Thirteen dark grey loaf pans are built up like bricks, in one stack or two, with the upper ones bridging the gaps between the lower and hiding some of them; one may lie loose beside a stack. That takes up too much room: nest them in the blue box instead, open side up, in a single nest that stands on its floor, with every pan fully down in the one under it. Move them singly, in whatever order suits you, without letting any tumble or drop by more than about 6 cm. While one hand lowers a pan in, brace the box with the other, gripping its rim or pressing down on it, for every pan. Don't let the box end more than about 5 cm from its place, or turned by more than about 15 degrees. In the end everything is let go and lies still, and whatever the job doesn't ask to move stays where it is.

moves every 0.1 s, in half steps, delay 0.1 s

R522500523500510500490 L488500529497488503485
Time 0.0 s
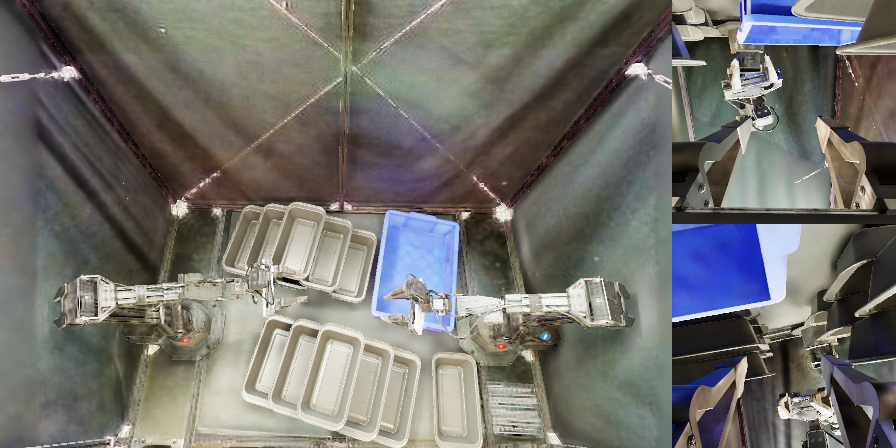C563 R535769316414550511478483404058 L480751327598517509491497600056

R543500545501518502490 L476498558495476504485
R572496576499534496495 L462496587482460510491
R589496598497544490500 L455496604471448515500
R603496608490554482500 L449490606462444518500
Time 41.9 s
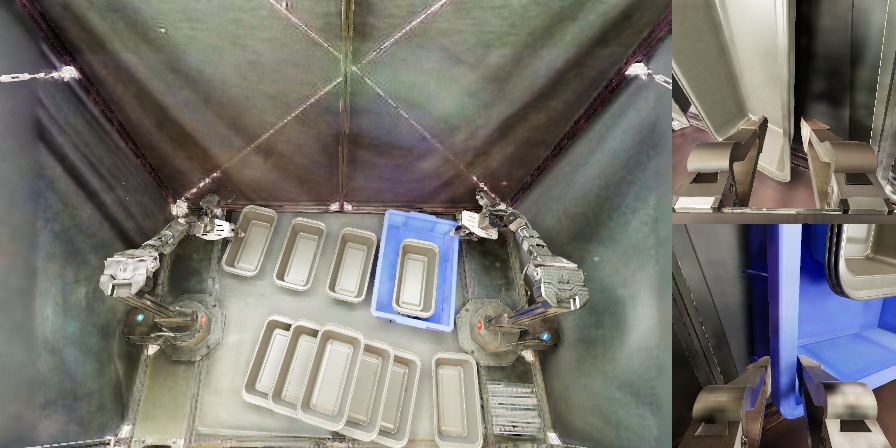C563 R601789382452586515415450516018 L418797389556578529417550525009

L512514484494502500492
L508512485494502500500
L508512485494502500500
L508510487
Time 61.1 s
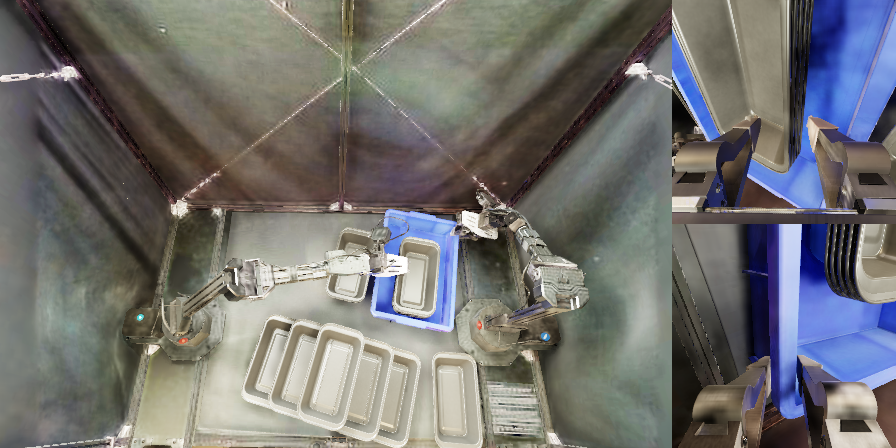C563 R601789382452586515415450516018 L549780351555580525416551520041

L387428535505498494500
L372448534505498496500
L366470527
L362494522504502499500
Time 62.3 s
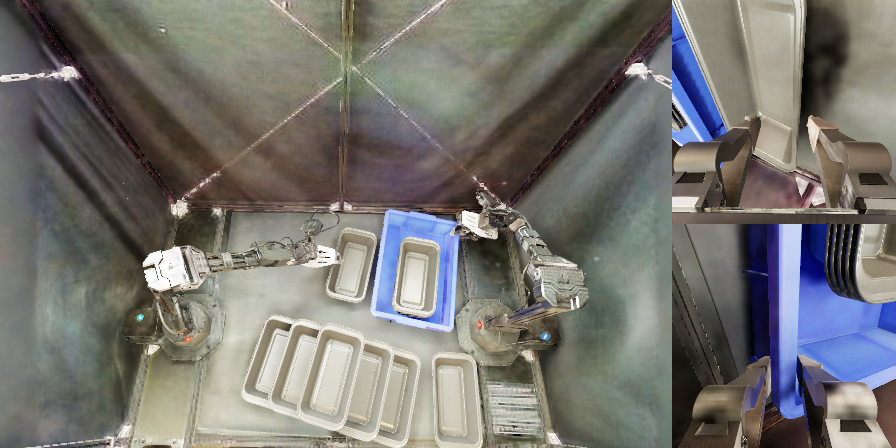C563 R601789382452586515415450516018 L502792361557579525418552523041

L526546515
L519522515
L510506512
L504496507
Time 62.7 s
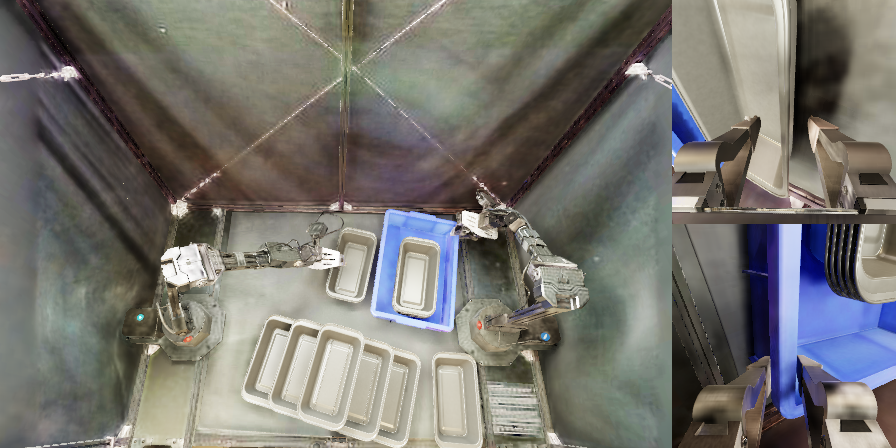C563 R601789382452586515415450516018 L504799363556579524417551523041

L502496506
L502494508
L502494506
L500494506
L500494506
L500494506
L500496506
L500496506
L502494506
L499496504
L501496504
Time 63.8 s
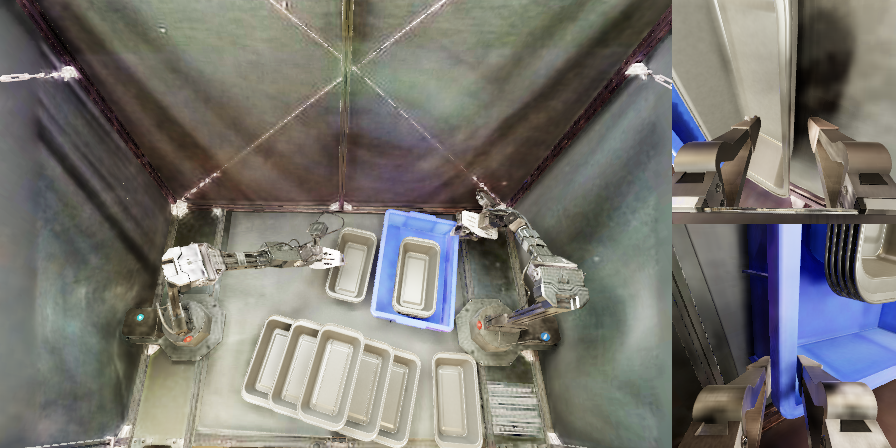C563 R601789382452586515415450516018 L505799363556579525417551523041

hold
L501496502
hold
L501496502
L501496502
L501496502
hold
hold
L501496502
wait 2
L501496502499500498460
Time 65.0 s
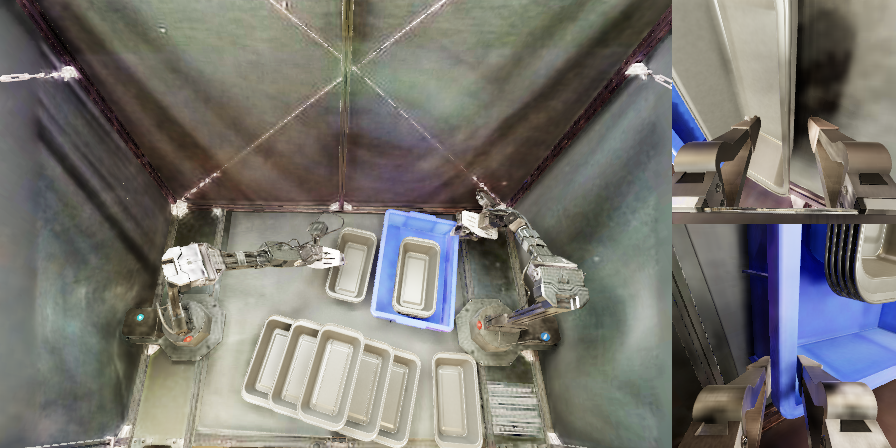C563 R601789382452586515415450516018 L505799364556579525417551523041

L502496499499500498460
L500498500500500500473
L500498500500500500492
hold
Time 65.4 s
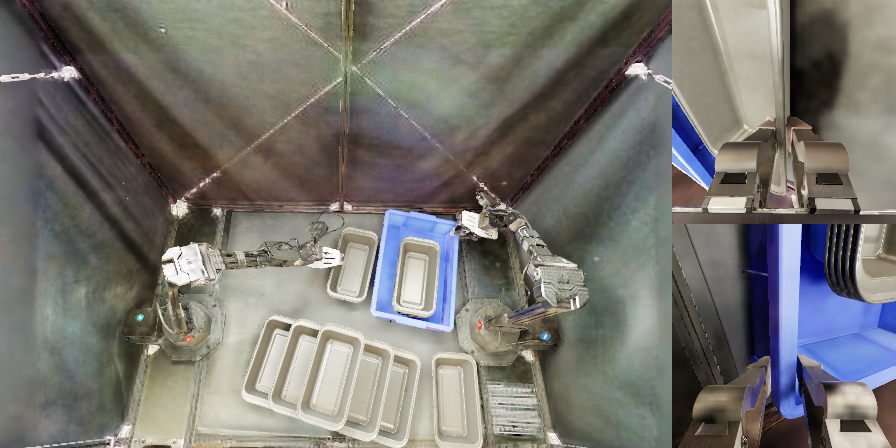C563 R601789382452586515415450516018 L505799364556579525418551524003

hold
hold
L500480500
L500460500
L502426499
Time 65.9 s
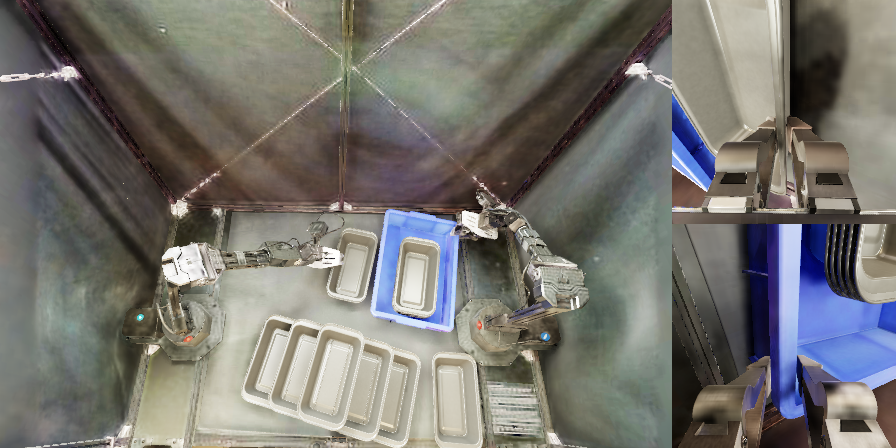C563 R601789382452586515415450516018 L504798363555580524417550524003

L505396503
L505430503
L503476501
hold
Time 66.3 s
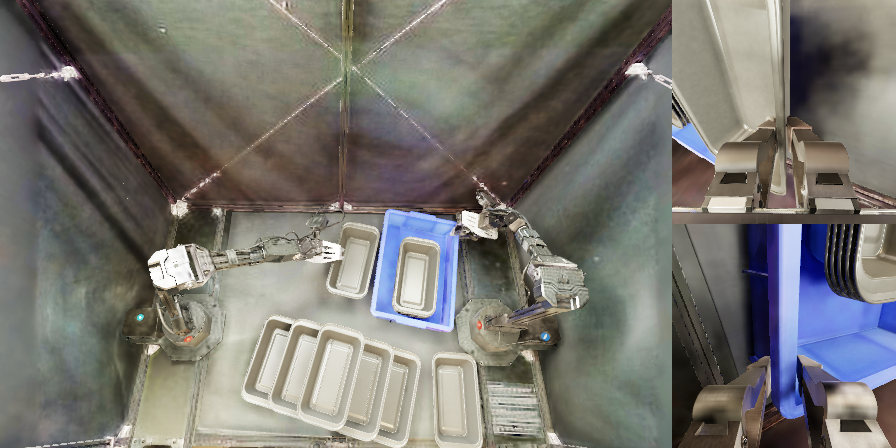C563 R601789382452586515415450516018 L505787363556579524417551524003

hold
hold
hold
hold
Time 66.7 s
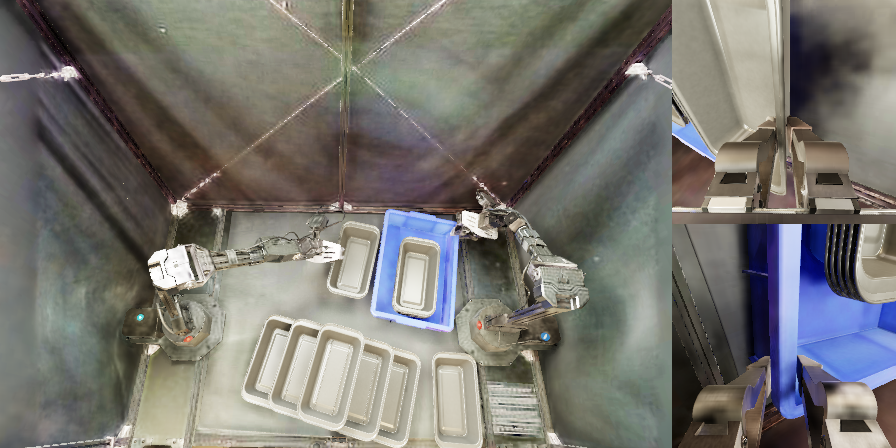C563 R601789382452586515415450516018 L505787364557579525418552524003

hold
hold
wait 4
L508468500
L516436503
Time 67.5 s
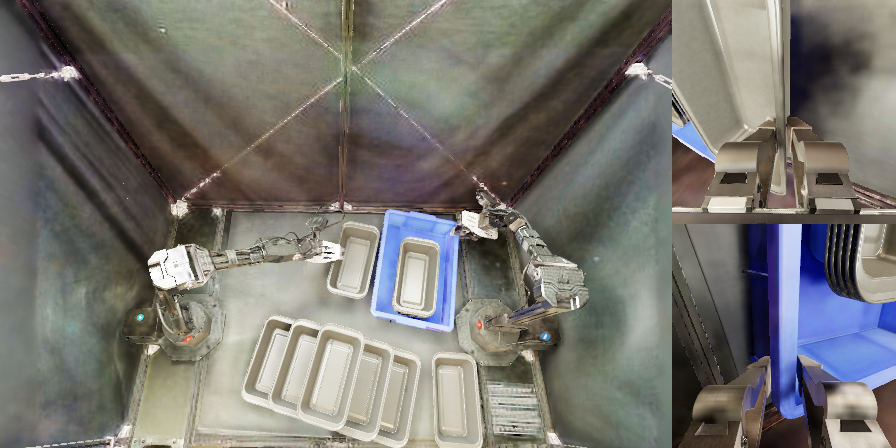C563 R601789382452586515415450516018 L504787364556579525417551523003

L544394505
L567370506503500495498
L592372494503498497498
L608388477504496499498
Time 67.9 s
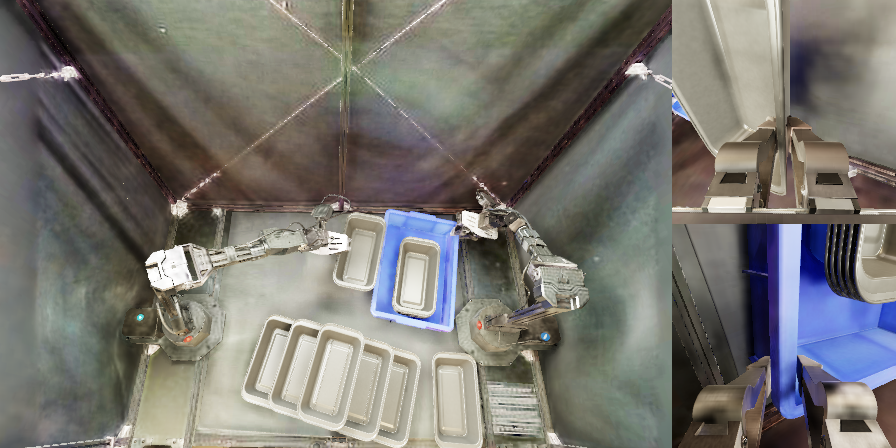C563 R601789382452586515415450516018 L513769366556579526417552521003

L624426455
L631450442
L633484437503500501498
L630506438
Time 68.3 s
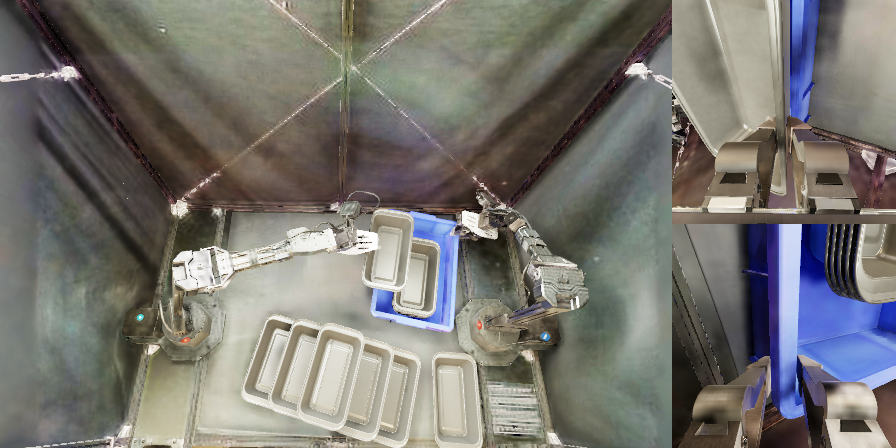C563 R601789382452586515415450516018 L534760358554579528416551519003

L615534451
L602548464
L570560482
L544566493
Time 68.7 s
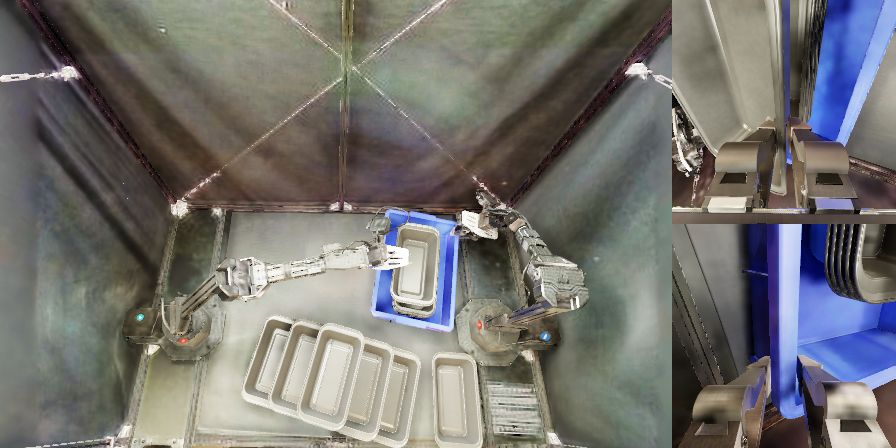C563 R601789382452586515415450516018 L550769351553580528415550519003

L525556499
L520544498
L511526496
L505514494
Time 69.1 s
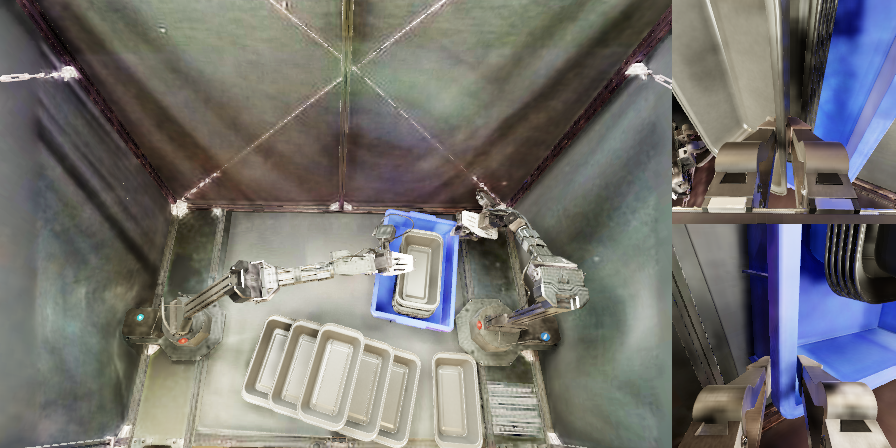C563 R601789382452586515415450516018 L555780351554579528416550519003

L503498495
L503494495
L503496495
L503496495
L502494493
L503494495
L503496495
L502494493
L503494495
L503494495
L503494495
L501494496
L502496493
L503492495
L503494495
L503492495
L503492495
L503492495
L503494495
L503492497
L503496495
L502494493
L503494495
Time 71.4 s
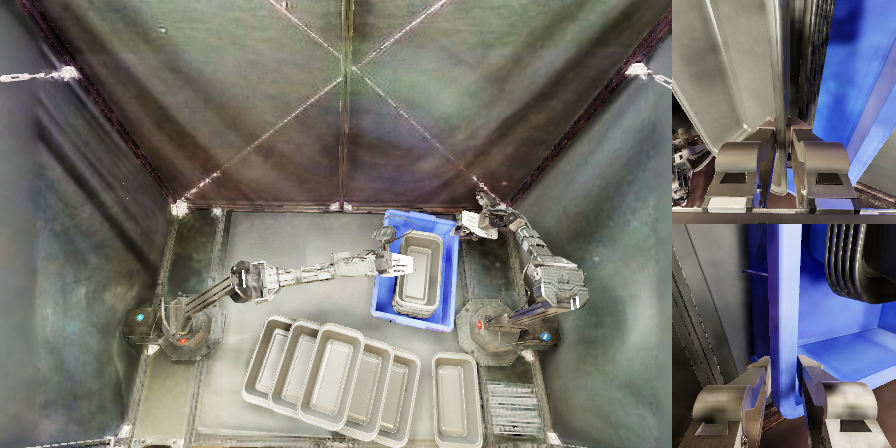C563 R601789382452586515415450516018 L555781351554579528416550520003

L502494499
L502494499
L503494501
L489476504501500497540
L479458507501500497540
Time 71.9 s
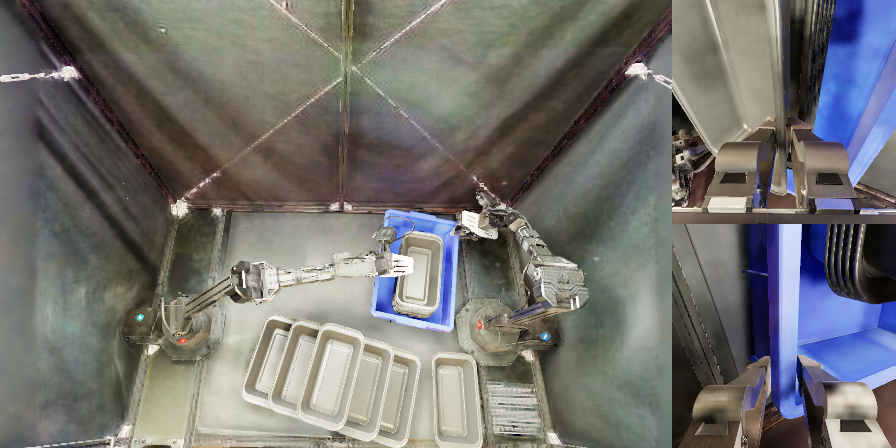C563 R601789382452586515415450516018 L555781351554579528416550520012

L462444525499500498536
L449436539499500498516
L437452572496500493505
L431470599494498487500
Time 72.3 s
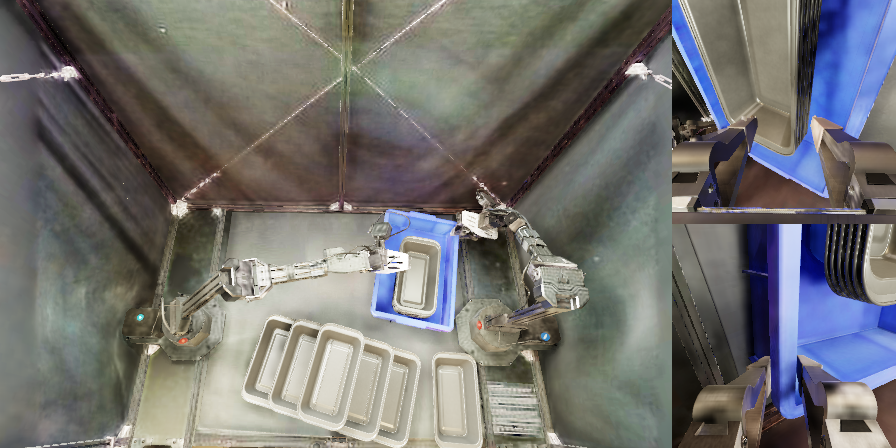C563 R601789382452586515415450516018 L548773354555579527417551522047

L438494616491498484500
L445516620488498483500
L468538604489500487500
L486552595493498492500
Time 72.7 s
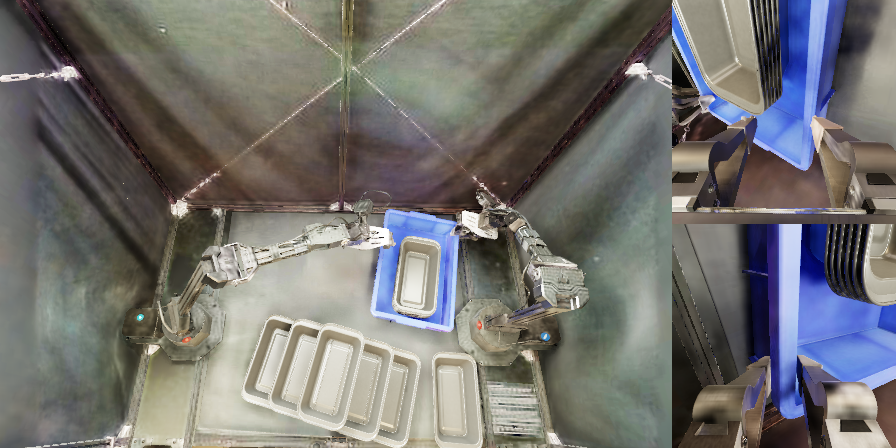C563 R601789382452586515415450516018 L540774374563575523422560520047

L511568570495498497500
L530574547
L536556528
L532544521
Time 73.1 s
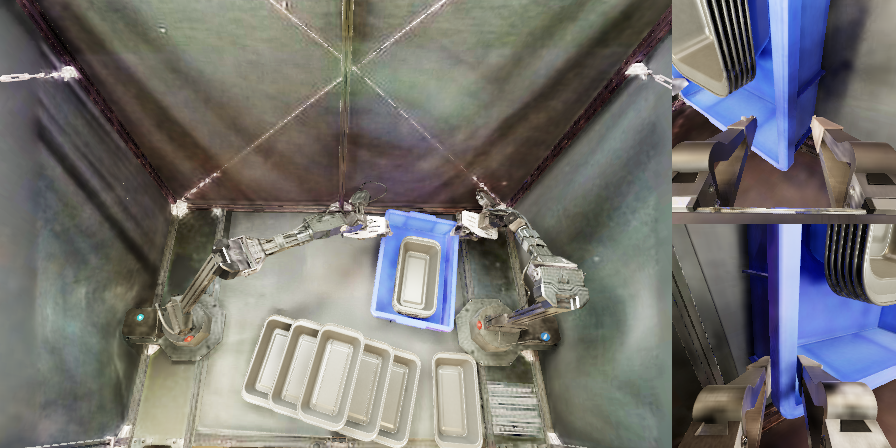C563 R601789382452586515415450516018 L543785382563575521422560518047

L519526515
L509512508
L502500506
L500504506
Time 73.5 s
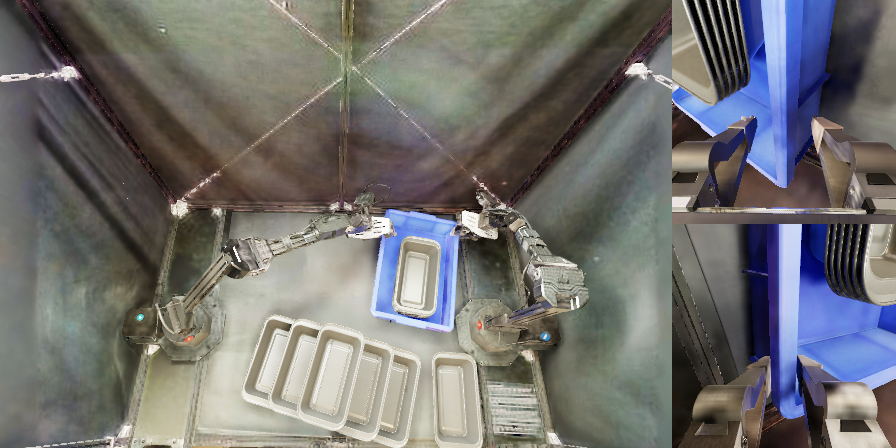C563 R601789382452586515415450516018 L546788384563574521423561518047

L499502504
L497502505
L497502505
L497502505
L497502505
L497502505
L497504505
L497504505
L497504505
L497502505
L497504505
R500500500500500500525 L494506506500498500460
R501498502502500499525 L492506507500498500460
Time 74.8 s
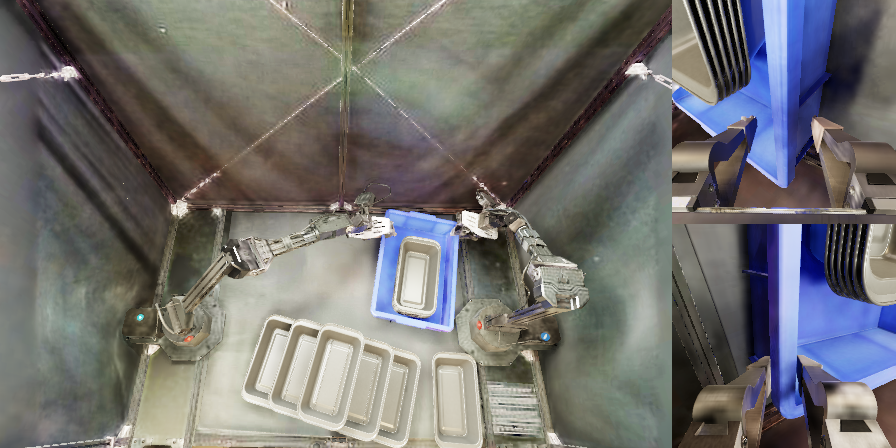C563 R601789382452586515415450516022 L546788384564574522423561518035

R501496504502500499520 L491508505500500500466
R503498501 L495504504498500501485
R515476500 L494504502498500501485
R525456494 L494502502500500500486
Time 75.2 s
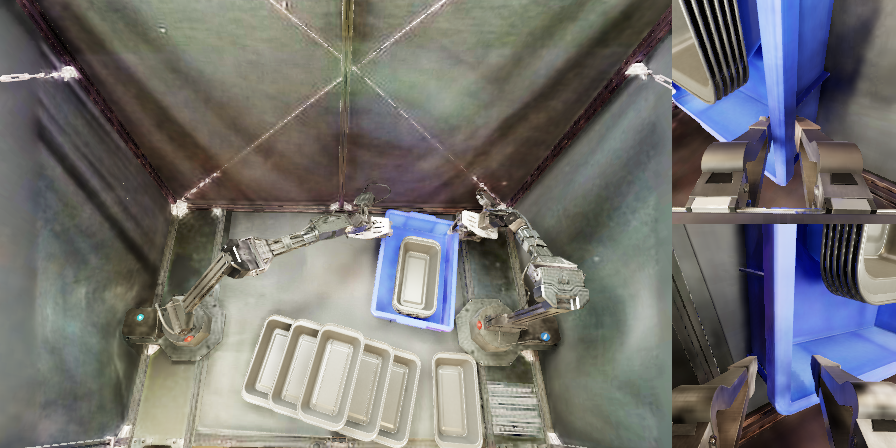C563 R601787382451586516415449515042 L546789384563574522423561518016

R523436486 L495504504
R512430477 L495502504
R473432460 L494502502
R441434447497502499500 L494502502
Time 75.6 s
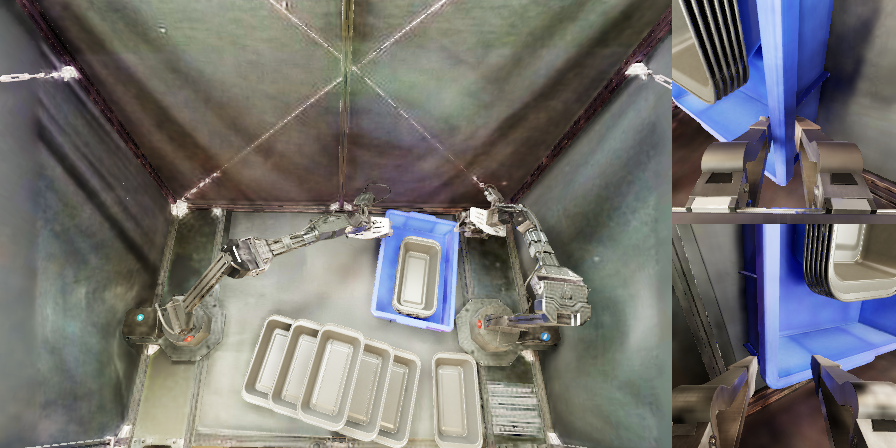C563 R603775379451586517415449516042 L546789384564574522423561518016

R405444431 L494504502
R385456421496496499500 L494502502
R378468417494496500500 L495502504
R378476419495496497500 L495500504
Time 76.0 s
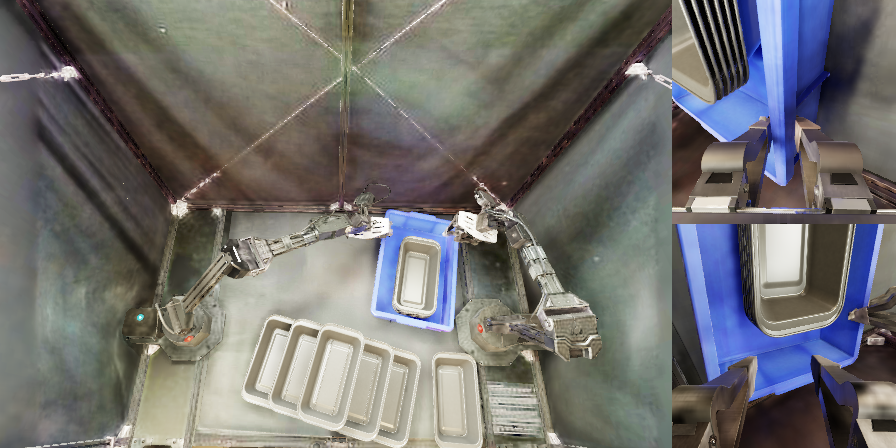C563 R584764367451586516416449517042 L546789384564574522423561518016

R383482421495496497500 L495500504
R386484423497494499500 L494502502
R386486425 L494502502
R386484425 L495500504
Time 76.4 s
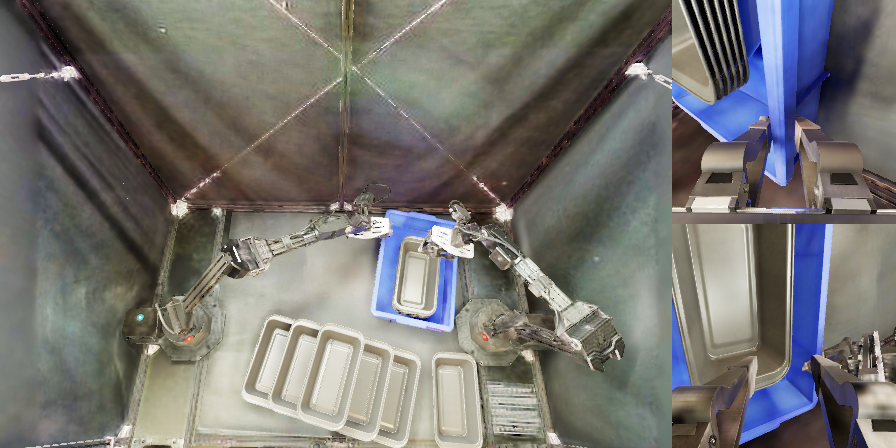C563 R565761354451586513416449517042 L546789384564574522423561518016

R384480419502496499500 L495500504
R386482412 L495500504
R396484401 L493502504
R403486392503498501500 L494502502
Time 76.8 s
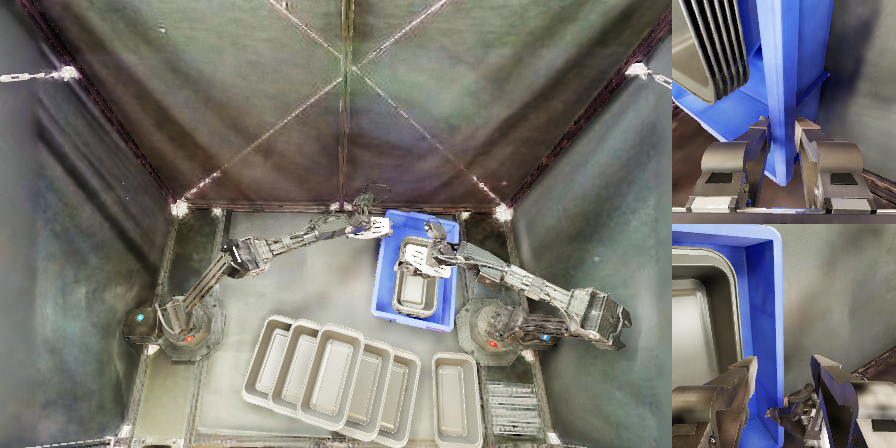C563 R544756335451586511416449518042 L546789384564574522423561519016

R420488378503500501500 L497500503
R436492369504502501500 L495502504
R448496361504502501500 L494504502
R458498360504504501500 L495502504
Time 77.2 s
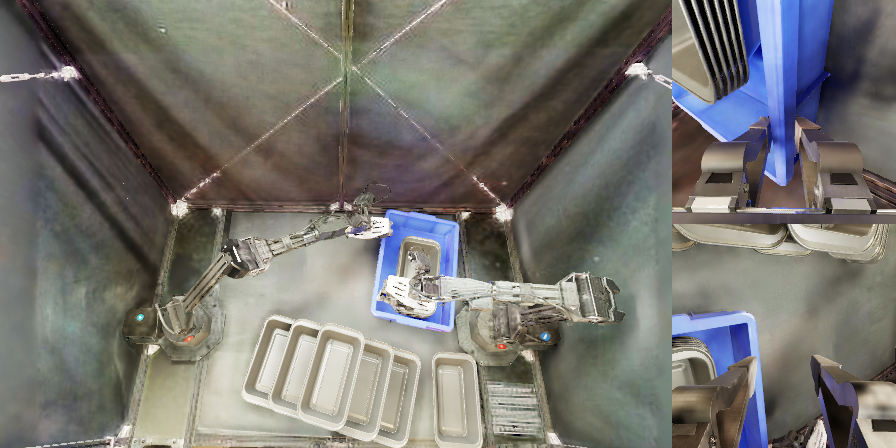C563 R532755311450586512417449521042 L546789384564574522423561519016

R462502359 L494502502
R462510359506502500500 L495502504
R453516364 L494502502
R446520368505500503500 L496500501
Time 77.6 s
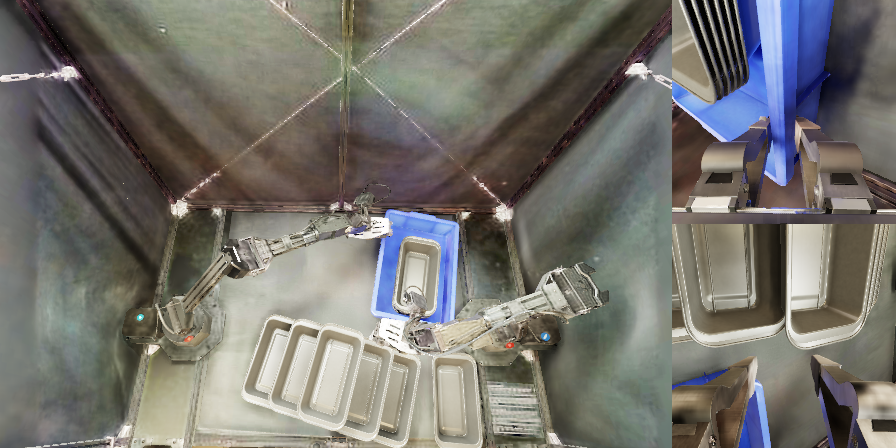C563 R526756285451586513417449523042 L546789384564574522423561519016

R441528393 L494502502
R441534414 L495502504
R443546453 L495502504
R446554481 L494502502
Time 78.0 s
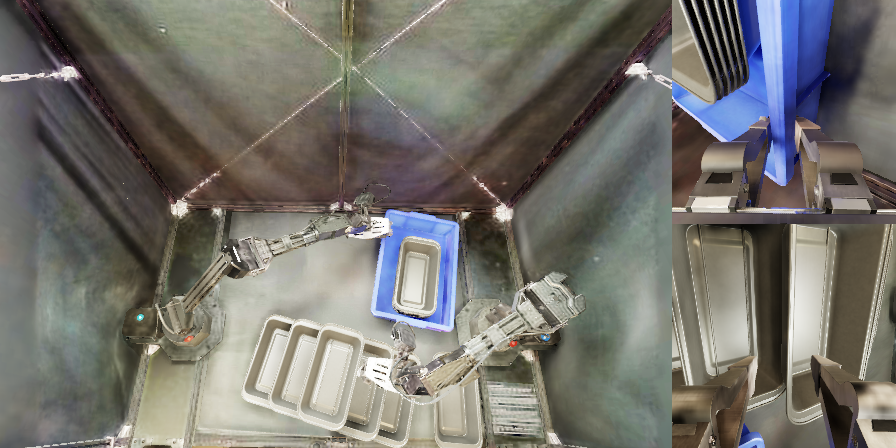C563 R517762269451586514417449523042 L546789384564574522423561519016

R451554498 L494500502
R459548509 L496502501
R473528513 L495502504
R482510510
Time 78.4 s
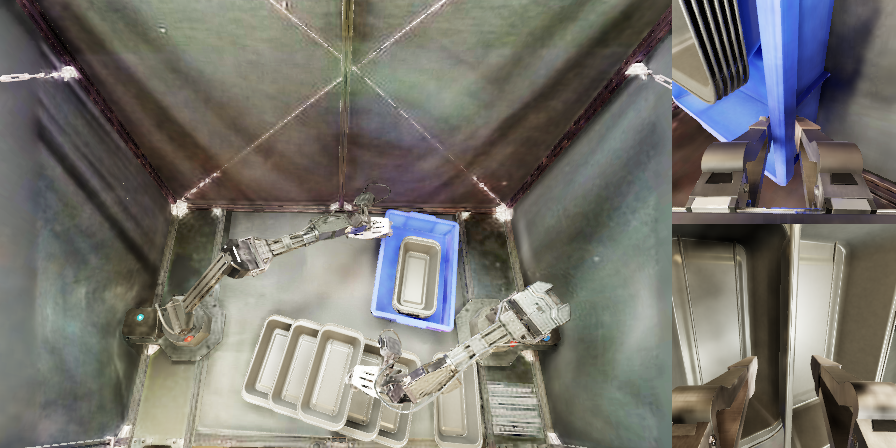C563 R511770268450586514417448522042 L546789384564574522423561519016

R492502507 L495500504
R491500505 L496502501
R494502506 L496502501
R494500506 L495502504
R494500506 L495500504
R494500506 L494502502
R494498508 L495502504
R494500506 L496502501
R494498506 L495502504
R494498506 L495502504
R494498506 L495502504
R494500506 L495502504
R493498504 L495500504
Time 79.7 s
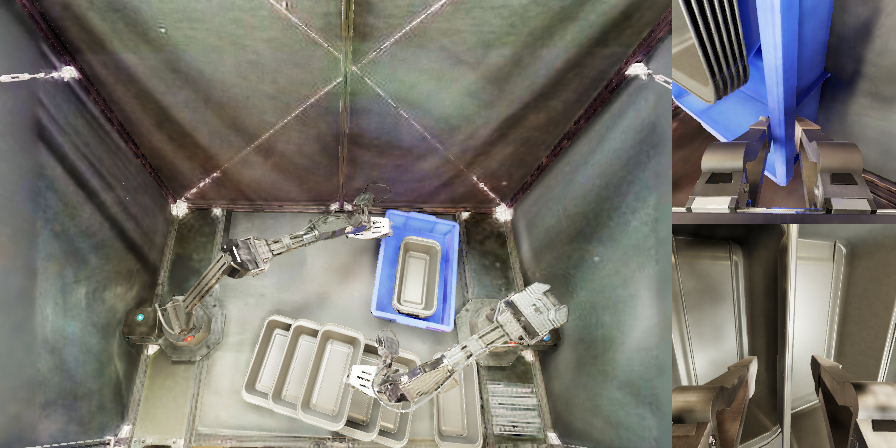C563 R511771268450585514417448522042 L546789384564574522423561519016

R495500506 L494502502
R495500506 L496504501
R493508504501502502460 L496502501
R491514505501502502460 L496502501
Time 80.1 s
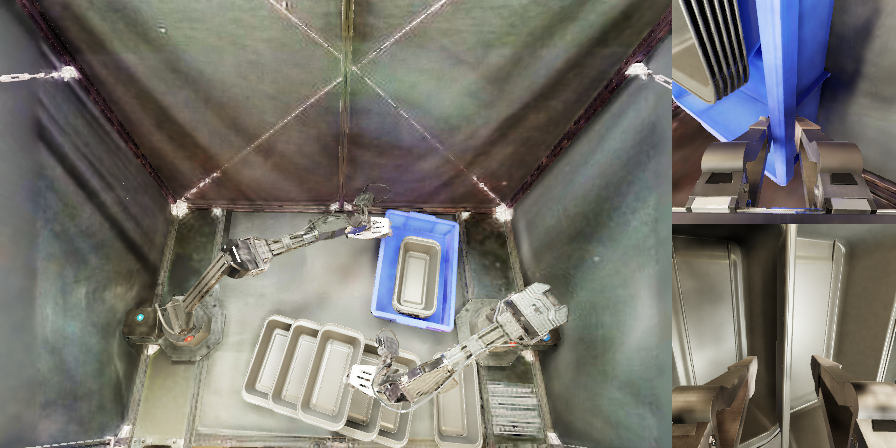C563 R510771268450585514418448522028 L545789384564574522423561519016

R494512506501502502472 L496500501
R496508508503500501492 L496500501
R500508508502500499493 L496500501
R500510508504500499493 L497500503
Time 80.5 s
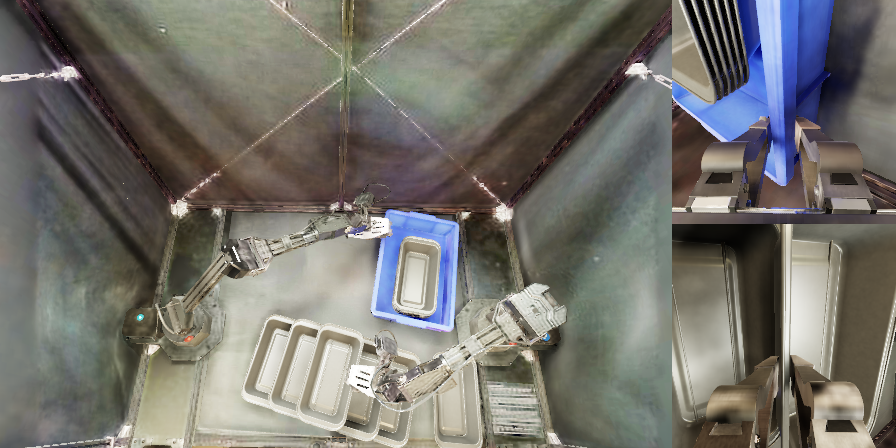C563 R509771268449585513418447523008 L545789384564574522423561519016

R502510508 L495502504
R502510508 L497502503
R500488508
R502472508 L497502503
R500438508 L497502503
R497406505
R497430503 L499502503
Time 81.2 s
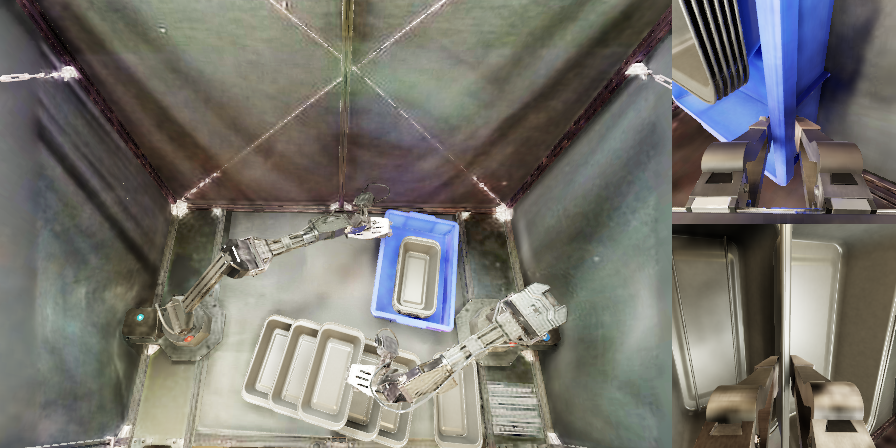C563 R510765268451586515417449522008 L545789384564574522423561519016

R495468504 L497502503
R497494503 L499502503
R495494504
R498494507 L499502503
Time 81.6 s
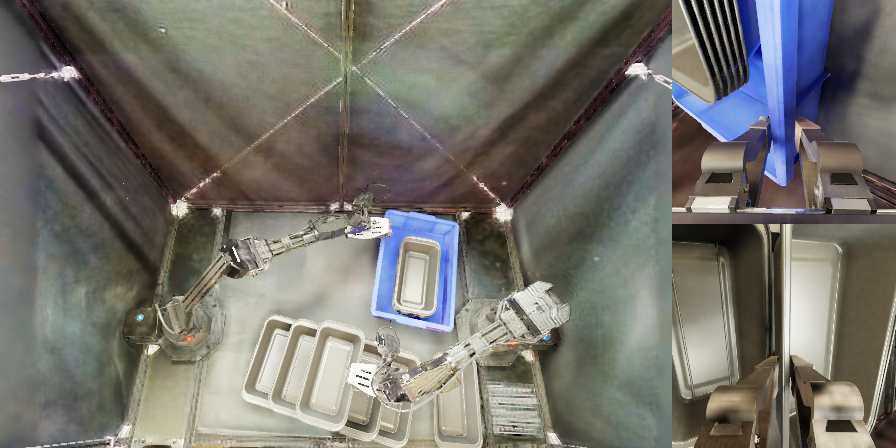C563 R510762268450586514417448522008 L545789384564574522423561519016

R500496506 L497502503
R500494506 L499502503
R497494505 L499500504
R497492505 L497502503
R499496504 L497502503
R499494504
R500496506
R500496506
R500496506
R498494507
R499496504
R499494504 L499500503
R500496506 L499500504
R499496504 L499502504
R500496506
R514488531 L499502504
R529480558 L499500503
R547476596 L499500503
R559474616500498500493 L499504503
